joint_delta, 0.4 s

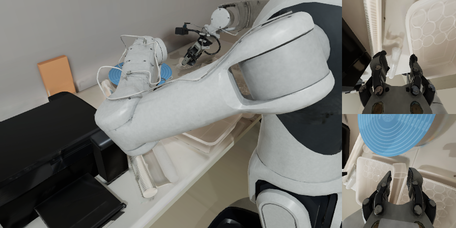R joints -9 -28 3 -95 9 16 40, 527 -249 167, 50 34 -79, 24 -94 -25, 41. L joints 27 -64 -23 -89 29 39 -85, 436 92 115, 11 -8 -99, -26 -96 5, 58. Camera -93 616 664, 51 -62 -59, -78 -63 0

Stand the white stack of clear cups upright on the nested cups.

R487501518499494500505489 L500569555414477474489506
